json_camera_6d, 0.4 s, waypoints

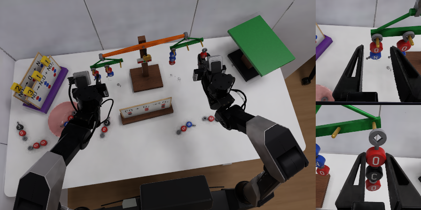R 161 -169 816, -15 -87 47, 99 -15 3, 23. L -228 -94 797, -16 -75 64, 98 -18 4, 38. Camera 944, 0 -32 -95
{"right": {"position": [0.161, -0.169, 0.816], "rotation": [-0.044, -0.468, -0.882, 0.988, -0.150, 0.030], "gripper": 0.023}, "left": {"position": [-0.228, -0.094, 0.797], "rotation": [-0.080, -0.636, -0.768, 0.983, -0.178, 0.044], "gripper": 0.038}}

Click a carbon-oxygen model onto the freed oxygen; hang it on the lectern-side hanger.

{"right": {"position": [0.161, -0.169, 0.819], "rotation": [-0.040, -0.465, -0.885, 0.988, -0.148, 0.033], "gripper": 0.000}, "left": {"position": [-0.228, -0.094, 0.797], "rotation": [-0.080, -0.636, -0.768, 0.983, -0.178, 0.044], "gripper": 0.038}}
